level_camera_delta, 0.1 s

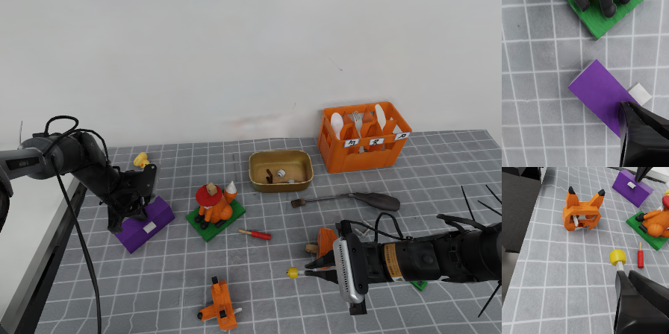R 93 508 192, -78 61 13, -3 -24 97, 3. L -266 546 335, 17 98 2, 3 1 -100, 0. Camera 616, -3 75 66, 100 3 0

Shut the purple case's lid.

R500500500500500500497 L501482498500499500500
